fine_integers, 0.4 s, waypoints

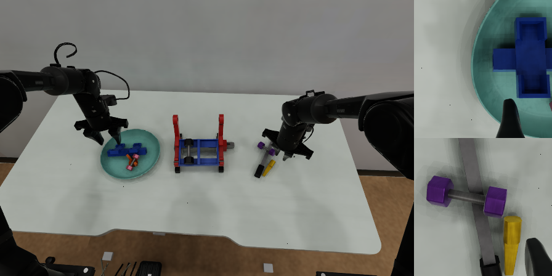R 374 -223 72, 4 -9 -100, -55 -83 5, 18. L 383 316 96, -10 -1 -99, 12 -99 0, 47. Camera 10 -9 658, 58 3 -82, 6 -100 0
37431,-22301,7163,29381,-8791,1013,1768,38315,31588,9644,31292,1862,-1593,4671

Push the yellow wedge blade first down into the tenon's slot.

37848,-21560,6446,30052,-9436,-1797,1695,38373,31586,9661,31265,1963,-1718,4658
